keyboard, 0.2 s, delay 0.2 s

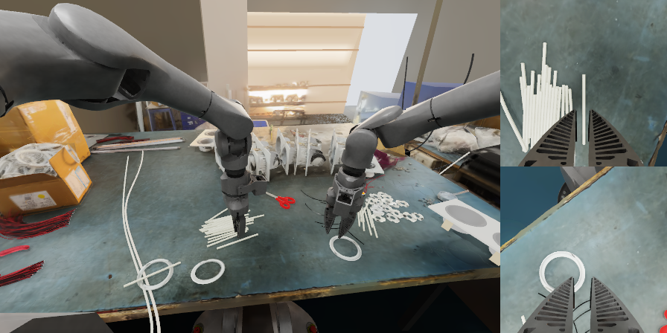R 284 534 479, 0 100 0, -87 0 50, 29. L -39 539 483, 0 100 0, 40 0 -92, 21. Base. Camera 587, 0 50 86, 100 0 0

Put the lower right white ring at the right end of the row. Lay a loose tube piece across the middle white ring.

R> f12 s1 z2 L> f11 s1 z2
